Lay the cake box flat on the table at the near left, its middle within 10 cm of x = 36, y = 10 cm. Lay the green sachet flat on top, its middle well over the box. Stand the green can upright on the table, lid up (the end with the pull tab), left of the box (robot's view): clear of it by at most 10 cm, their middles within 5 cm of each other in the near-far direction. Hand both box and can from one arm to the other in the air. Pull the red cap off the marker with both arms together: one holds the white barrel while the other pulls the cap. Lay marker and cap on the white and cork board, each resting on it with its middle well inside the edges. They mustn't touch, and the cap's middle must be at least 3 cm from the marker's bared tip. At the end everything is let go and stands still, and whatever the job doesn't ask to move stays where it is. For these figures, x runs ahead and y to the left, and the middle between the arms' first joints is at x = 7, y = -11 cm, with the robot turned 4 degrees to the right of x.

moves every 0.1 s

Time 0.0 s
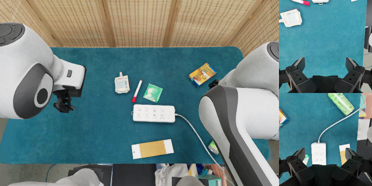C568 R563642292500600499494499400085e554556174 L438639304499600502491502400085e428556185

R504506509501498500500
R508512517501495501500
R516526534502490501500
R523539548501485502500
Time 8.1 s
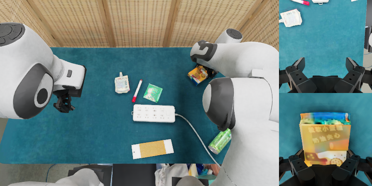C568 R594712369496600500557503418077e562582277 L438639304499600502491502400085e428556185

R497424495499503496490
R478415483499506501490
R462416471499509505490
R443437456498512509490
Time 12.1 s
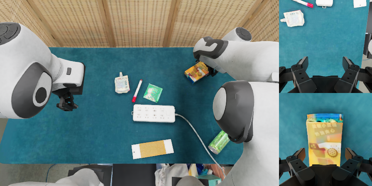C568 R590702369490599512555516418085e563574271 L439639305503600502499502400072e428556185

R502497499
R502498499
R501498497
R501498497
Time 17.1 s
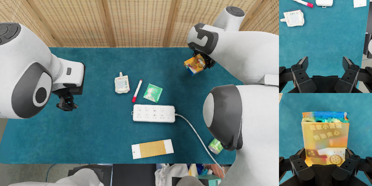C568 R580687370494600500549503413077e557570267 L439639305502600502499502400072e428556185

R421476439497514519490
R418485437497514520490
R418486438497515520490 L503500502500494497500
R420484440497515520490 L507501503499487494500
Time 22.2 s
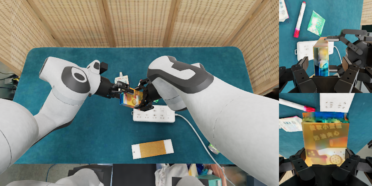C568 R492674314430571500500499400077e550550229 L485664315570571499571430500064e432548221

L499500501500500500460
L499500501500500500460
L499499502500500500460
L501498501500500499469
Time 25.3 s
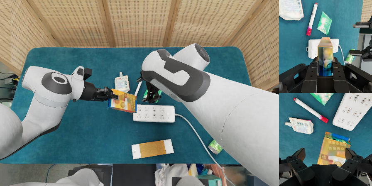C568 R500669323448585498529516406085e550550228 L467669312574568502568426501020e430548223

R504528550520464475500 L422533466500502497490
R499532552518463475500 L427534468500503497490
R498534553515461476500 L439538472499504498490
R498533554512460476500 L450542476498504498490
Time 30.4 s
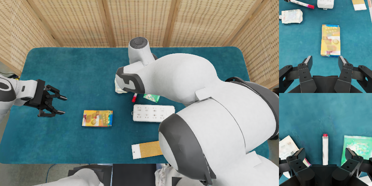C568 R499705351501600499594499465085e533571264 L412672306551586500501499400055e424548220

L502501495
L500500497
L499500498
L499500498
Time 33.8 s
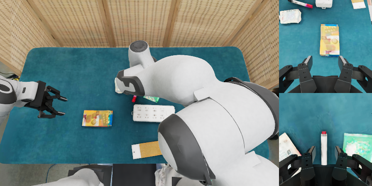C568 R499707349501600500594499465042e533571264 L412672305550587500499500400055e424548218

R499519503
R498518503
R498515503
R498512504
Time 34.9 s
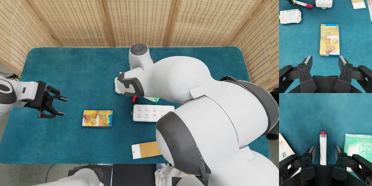C568 R499711349501600499594499465042e532573266 L412672305550587500499500400055e424548218

R498503505
R498501505
R498499503
R499499502
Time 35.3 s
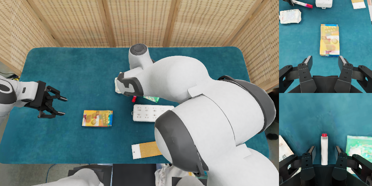C568 R499712350501600500594499465042e532574267 L412672305550587500499500400055e424548218

hold
hold
R499499500500502500460
R499499500500502500460
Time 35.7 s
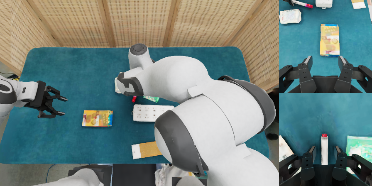C568 R499712350501600500594499465032e532574267 L412672305550587500499500400055e424548218

R499499500500502500460
R500499500500502500475
R500499500500501500487
R500499500499501500487
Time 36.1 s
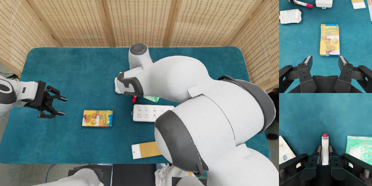C568 R499712350501600500594499465013e532574267 L412672305550587500500500400055e424548218

R499499500499501500487
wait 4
R500483499
R500467498
R502443492500507500490
R504422484500514500490
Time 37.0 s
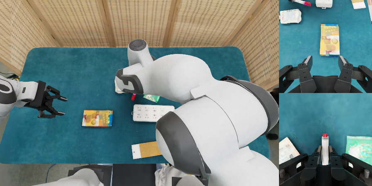C568 R498706352501600500592499461013e533572264 L412672305550587500500500400055e424548218

R509423468500528500490 L512498503500500500490
R514434452500538500490 L523496505500500500490
R518457439500545501490 L545491511500500500491
R520475433499548501490 L563486515
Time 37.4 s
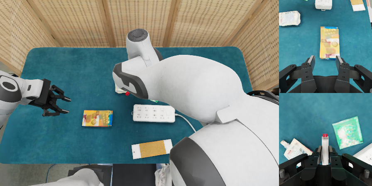C568 R500688344502600500571499429013e536561252 L418672307549587497498498400045e425548218

R520485431499549502490 L577482519
R519488434500550502490 L585480519504498499500
R517488440501547502490 L586480517504497498500
R516487444502544503490 L584480515504497498500
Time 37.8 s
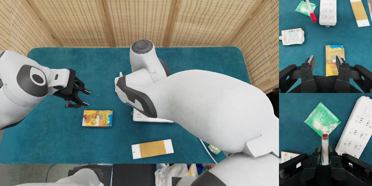C568 R504685329503600498526497403013e540555241 L443667313548588496497497400045e427548216

R514488454502534503490 L582482515503497498500
R512489462502525502490 L581484515503497498500
R510492473502514502490 L572498514503497498500
R507494482502507502490 L564513512503497497500
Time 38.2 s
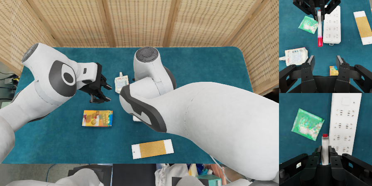C568 R506683321502600498500498400013e544552235 L467663317548588498498500400045e430548216

R506496487502503501490 L549531509502497497500
R505497489 L536546507500498498500
R504497489 L526549505
R504497489 L520547504
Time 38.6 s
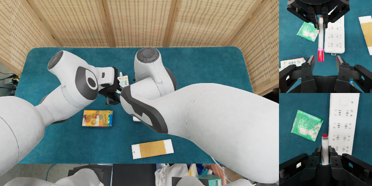C568 R506683321501600498498498400013e544552234 L479673317549587499499499400045e433548225

R504497489 L518540505
R504496490 L517533506
R504496492 L513522507
R503497496 L508513506
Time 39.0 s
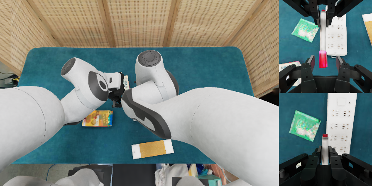C568 R507683318501600499498499400013e546551232 L483682317548587498499498400045e436549234

R502498499 L504506506502499498500
L502503506503498498500
L502502505503498498500
L502502504503499498500
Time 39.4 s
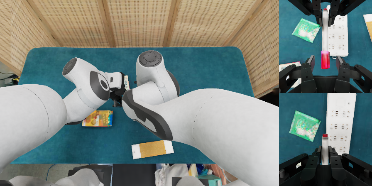C568 R507682318501600499498499400013e546551231 L483682318549587498499498400045e436549235

L502503503
L502503503
L502503503
L502503503
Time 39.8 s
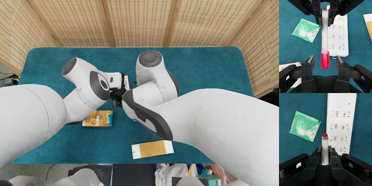C568 R507682318501600499498499400013e546551231 L484682318549587498499499400045e436549235

L502503503
L501503502
L500503501
L499502500
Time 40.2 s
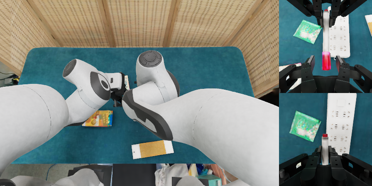C568 R507682318501600499498499400013e546551231 L484683318550587500499500400045e437549235

L498501500
hold
hold
hold
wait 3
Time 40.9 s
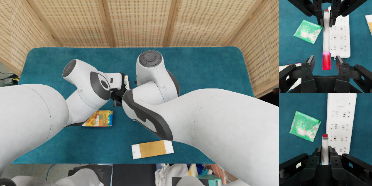C568 R507682318501600499498499400013e546551231 L484683319550587500500501400045e437549236

hold
hold
hold
hold
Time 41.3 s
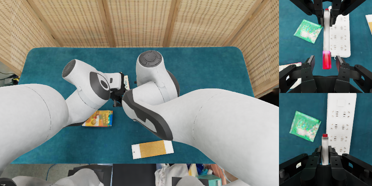C568 R507682318501600499498499400013e546551231 L484683319550587500500501400045e437549236

hold
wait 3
L500500500500500500460
L500500500500500500460
L500500500500500500460
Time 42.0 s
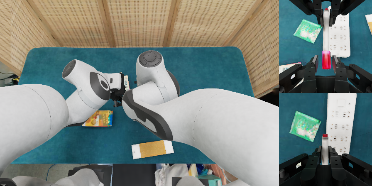C568 R507682318501600499498499400013e546551231 L484683318550587500500501400024e437549236

L500500500500500500470
L500500500500500500484
L500499501500499500485
L500499501500499500485
L500499501500499500485
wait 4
R507500499 L492499501
R515500499 L484499500
R523500499 L476499500
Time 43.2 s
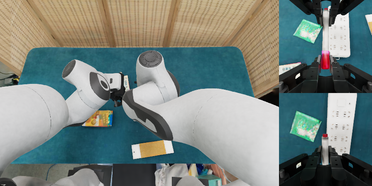C568 R507682318501600500498500400013e546551231 L484683318550586500500500400016e437549236

R531500499 L469499500
R540502487496499500490 L469501486499507501490
R548503476493498499490 L470503472498514502490
R542504452486496499490 L491503447496527501490
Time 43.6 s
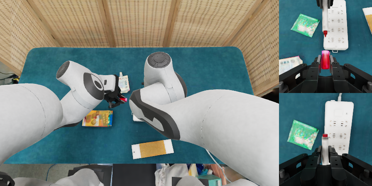C568 R517685315502600496498496400013e548550230 L477686316550587496494499400016e436549236

R531503434482494499490 L513502428495536500490
R523503423479493500490 L526501416494541498490
R520503419477493501490 L530502411494544497490
R518504417477494502490 L530503410494544494490
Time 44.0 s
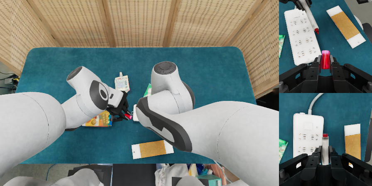C568 R525688293507596474503474403013e552549225 L485688293547584472457494410016e436549233

R516504418476495503490 L527503411494544492490
R514509423477496504490 L525506413493543489490
R512514427478496504490 L524509415493542487490
R507522447484497505490 L518521431493533489490
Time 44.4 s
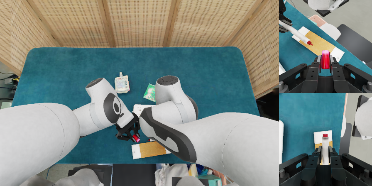C568 R531692269510588454507453412013e554548223 L494690268540576449424497436016e439549233

R503529463489499505490 L514532447493525490490
R498534482493500504490 L508541468494515494490
R496540494496500503490 L504546483496509496490
R495542501497500503490 L503546494497505498490
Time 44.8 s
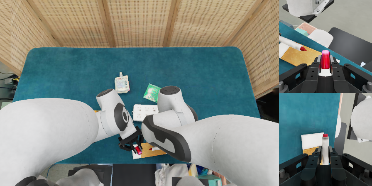C568 R532699262509586449509449415013e551549227 L496700258536572441415500448016e445552242

R494542502497500502490 L504543499498503499490
R494531503497500502490 L505530500498503499490
R493521504497500502490 L505518500498503499490
R491511506498500503490 L505508500
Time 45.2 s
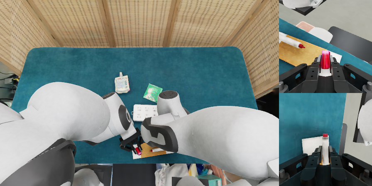C568 R533707261510585448509447415013e546552234 L496709257536571439414500449016e450556253

R490506508498500503490 L505502500
R490505508499500504490 L504500500
R490505507498500504490 L503500499
R490505506498501503490 L503500499
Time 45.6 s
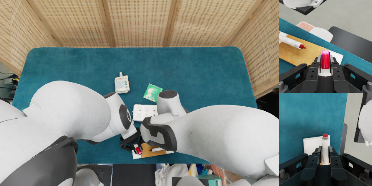C568 R533707261510585448509448415013e545552235 L496709258536571439414500449016e450557253

R491505505498501503490 L502500499
R491505505498501503490 L502500499
R491505505498501503490 L502500498
R491505505498501503490 L502501498
R491505505498501503490 L502501498
R491505505498500503490 L502501498
R493505505 L502501498
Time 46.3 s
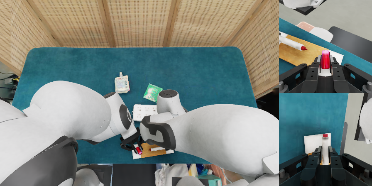C568 R531708262508585448510447415013e545552236 L497709258536571439414500449016e450557253

R496505504 L502501498
R498504503 L501501499
R498503502 L501501499
R498502502
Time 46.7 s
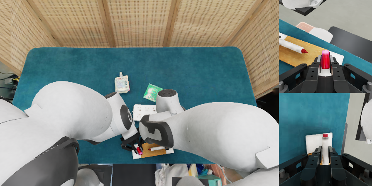C568 R531708262508585448510447416013e544553237 L497709257535571439413500450016e451557253

R498501502
R498501502
R498501501
hold
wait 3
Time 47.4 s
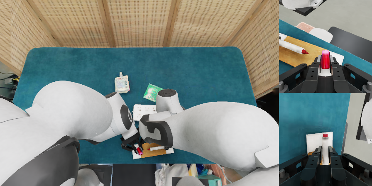C568 R531708262508585448510447416013e544553237 L497709257535571439413500450016e451557254

hold
hold
hold
hold
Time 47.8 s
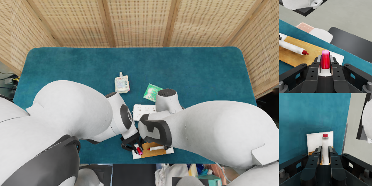C568 R530709263507585447511447416013e543553238 L497709257536570438413500450016e451557254

hold
hold
hold
R501500500506501501490
R501501500513500502490
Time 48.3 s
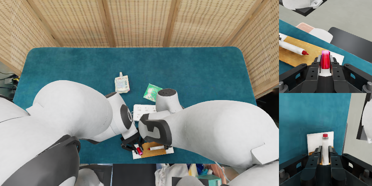C568 R530709263507585448511448415013e544553237 L497709257535570438413500450016e451557254

R500502500519500503490 L499501500
R501501495522500503490 L499502499
R501503496523500503490 L498502499
R501504496521500502490 L498503499
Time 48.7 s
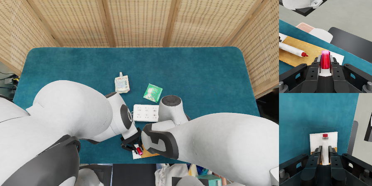C568 R530710263504592461512461409013e547551232 L497709257535570438413500450016e451557254

R501504497516500501490 L498503499
R500503497511500500490 L498503499
R500503498507500499490 L498503499
R500503498506500499490 L498503499
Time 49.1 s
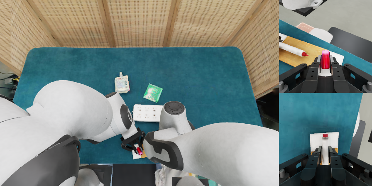C568 R530710263503595468513468406013e548550229 L497709257535570438413500451016e451557254

R500503498505500499490 L498503499
R500503498505500499490 L498503499
R500503498505500499490 L498503499
R500503498505500499490 L498503499
R500501498505500499490 L498502499
R500499498505500499490 L498501499
R500499498505500499519 L498501499500500501517
R500499498505500499519 L498501499500500501517
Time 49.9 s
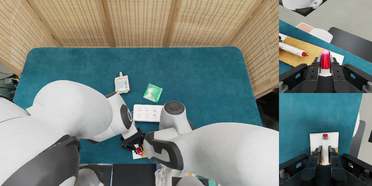C568 R530710263503595468513468406018e548550229 L497709257536570438413501451019e451557254

R500499498505500499519 L498501499500500501517
R500499498505500499509 L498501499500500501510
R501499497505501498500
R501499496504500498500
